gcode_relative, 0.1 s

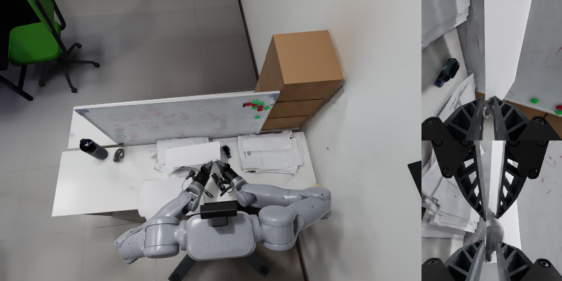R 341 -31 168, 81 51 -29, 34 -1 94, 10. L 336 -3 171, 79 -53 -30, 34 -1 94, 11. Camera 39 19 1357, 34 -2 -94, -8 -100 -1

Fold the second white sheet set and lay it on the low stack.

T1 G91 G1 X0.0 Y0.0 Z0.0 A0.0 B0.0 C0.0 S0.0
T2 G91 G1 X-0.1 Y0.7 Z0.0 A0.0 B0.0 C0.0 S25.9
